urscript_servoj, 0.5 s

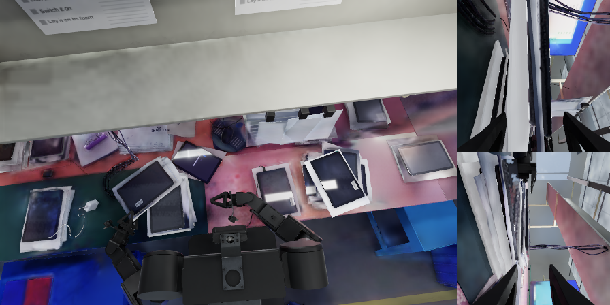R joints -8 19 48 -87 71 -11 -45, 276 69 117, 3 100 1, 0 -1 100, 31. L joints -19 -20 38 68 120 -22 -74, 252 455 83, 88 -48 0, 0 0 100, 55. Camera 65 -3 1262, 37 -2 -93, -8 -100 -1
servoj([-0.1387, 0.3249, 0.8334, -1.5219, 1.2354, -0.1937, -0.7773]) # right
rq_move(176) # right
servoj([-0.3248, -0.3533, 0.6596, 1.1868, 2.0857, -0.3919, -1.2880]) # left
rq_move(114) # left

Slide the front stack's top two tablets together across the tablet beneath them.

rq_move(175) # right
servoj([-0.3069, -0.3473, 0.6404, 1.1970, 2.0688, -0.3815, -1.2689]) # left
rq_move(112) # left
